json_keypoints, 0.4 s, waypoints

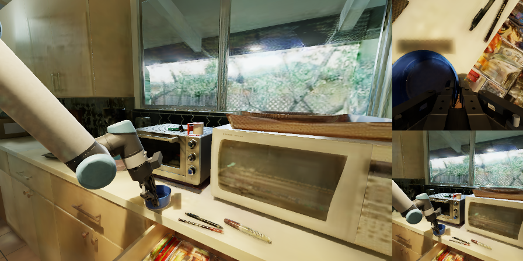R 534 -152 46, 24 -26 -94, -82 -58 -5, 6. Camera 120 -543 394, 87 47 -16, 48 -88 2
{"arm": {"points": [505.9, -120.9, 157.9, 545.0, -144.9, 46.2, 523.8, -159.8, 45.0]}}

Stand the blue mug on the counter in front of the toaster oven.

{"arm": {"points": [505.7, -120.5, 158.4, 558.3, -134.0, 47.3, 509.3, -168.5, 44.5]}}
